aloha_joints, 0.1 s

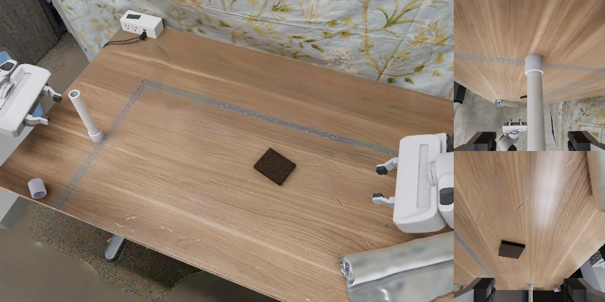R joints -55 32 50 -126 33 135 101, 538 -197 166, 0 73 -68, -100 0 0, 56. L joints 39 63 17 -67 -61 69 10, 512 599 121, 17 -93 -33, 98 18 -1, 59. Camera 146 -5 773, 51 18 -84, 33 -94 0
[0.683, 1.103, 0.303, -1.162, -1.065, 1.196, 0.183, 0.76, -0.953, 0.552, 0.880, -2.194, 0.583, 2.358, 1.771, 0.71]

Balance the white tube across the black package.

[0.661, 1.090, 0.302, -1.199, -1.067, 1.221, 0.197, 0.78, -0.954, 0.552, 0.881, -2.194, 0.582, 2.358, 1.772, 0.76]
